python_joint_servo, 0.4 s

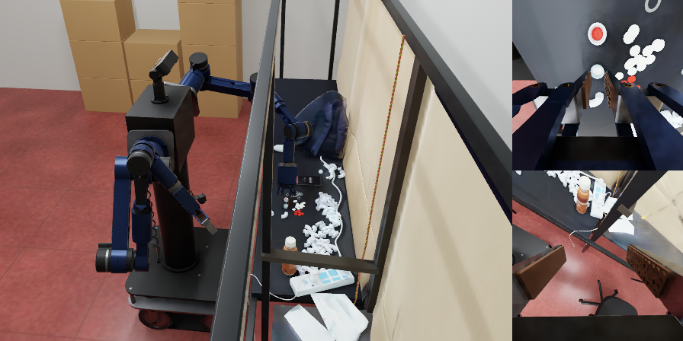R joints 87 -68 -147 87 141 -22, 237 -507 311, 55 0 -84, 47 -82 31, 75. L joints 0 87 -46 74 -66 37, 459 -2 31, 0 -19 -98, 100 1 0, 18. Camera 491 -1559 1264, -9 82 -56, 99 10 0
right.servo_j([1.522, -1.181, -2.567, 1.513, 2.456, -0.385])
right.gripper.move(0.075)
left.servo_j([0.006, 1.510, -0.795, 1.288, -1.157, 0.639])
left.gripper.move(0.018)

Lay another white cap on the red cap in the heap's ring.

left.servo_j([-0.023, 1.490, -0.819, 1.272, -1.177, 0.630])
left.gripper.move(0.022)
